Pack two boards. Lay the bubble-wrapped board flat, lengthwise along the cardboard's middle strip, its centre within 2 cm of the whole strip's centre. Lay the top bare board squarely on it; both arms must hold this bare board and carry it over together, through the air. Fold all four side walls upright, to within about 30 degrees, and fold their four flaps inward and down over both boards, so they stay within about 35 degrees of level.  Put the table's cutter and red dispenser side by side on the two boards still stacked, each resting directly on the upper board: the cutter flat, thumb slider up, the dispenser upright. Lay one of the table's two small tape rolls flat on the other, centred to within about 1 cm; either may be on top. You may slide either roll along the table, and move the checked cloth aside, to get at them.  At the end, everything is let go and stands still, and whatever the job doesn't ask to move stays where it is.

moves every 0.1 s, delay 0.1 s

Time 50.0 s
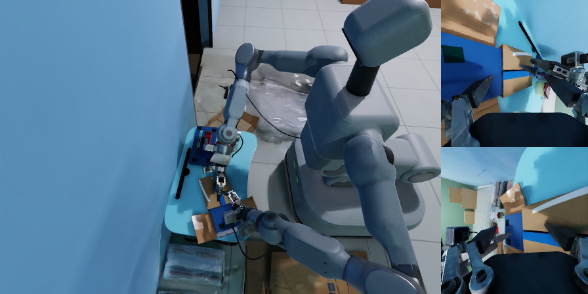C556 R497752349484561422479575563101e536662483 L505747345443560556481424562101e608649255

R504508500e502507500 L542494470507501500500
R504507501e502507501 L551496464507501500500
R504507502 L553497462507501500500
R504507503 L552506467505501499500
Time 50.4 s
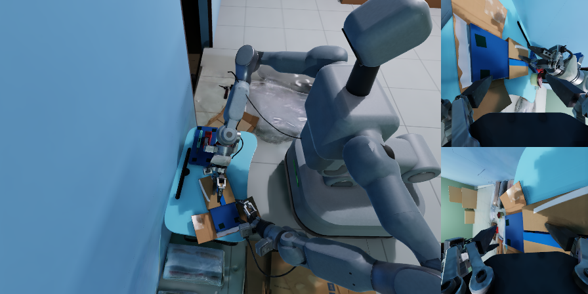C556 R497752348484561422479575563101e536664483 L523742333443552564484417553101e615635255

R504507503 L549514473503500499500e496479503
R504507502 L536518485e491491501
R504507502 L525519493
R504507502 L510509499
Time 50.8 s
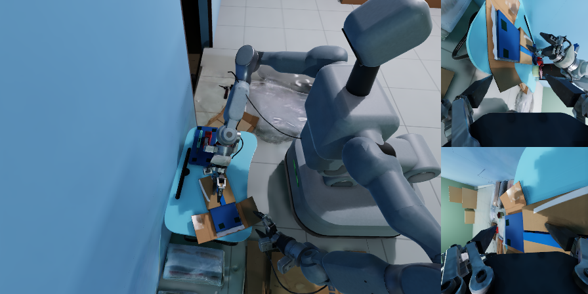C556 R497752348484561422479575563101e536664483 L538747326443550565484415551101e615628256

R504507503 L505504499
R504507503
R504507502
R504507502
R504507503
R504507503
R504507502
R504507502 L497511507
R504507503 L493522514
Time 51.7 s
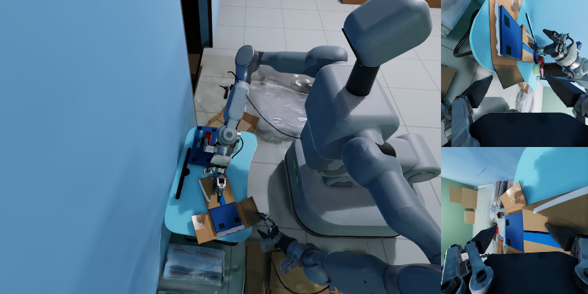C556 R497752348484561422479575563101e536664483 L538750326443551565483416551101e614631255

R504507503 L491521517
R504507502 L490515513
R504507502 L487507510
R504507503 L485502510
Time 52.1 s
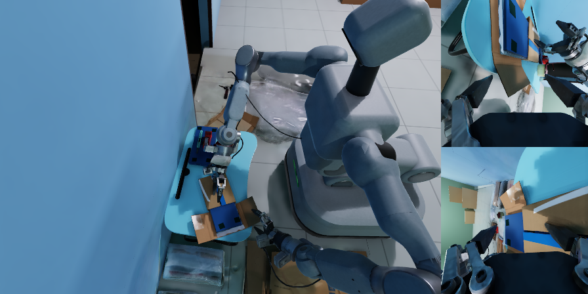C556 R497752348484561422479575563101e536664483 L536757332444551565483416551101e612639255

R504507503 L484498505
R504507502 L485495501
R504507502 L485494498
R504507503 L485492500
